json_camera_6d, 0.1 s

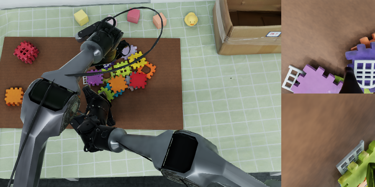R -121 7 996, 0 -44 90, -50 -78 -38, 0. L -114 -105 1034, -13 20 97, 83 -51 21, 39. Camera 971, 0 -34 -94
{"right": {"position": [-0.121, 0.007, 0.996], "rotation": [-0.865, 0.450, 0.221, -0.502, -0.776, -0.383], "gripper": 0.000}, "left": {"position": [-0.114, -0.105, 1.034], "rotation": [-0.536, -0.838, 0.105, 0.835, -0.507, 0.214], "gripper": 0.039}}

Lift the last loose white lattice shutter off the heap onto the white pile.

{"right": {"position": [-0.118, 0.012, 1.003], "rotation": [-0.861, 0.456, 0.224, -0.508, -0.785, -0.355], "gripper": 0.000}, "left": {"position": [-0.115, -0.104, 1.036], "rotation": [-0.544, -0.833, 0.098, 0.830, -0.517, 0.210], "gripper": 0.032}}
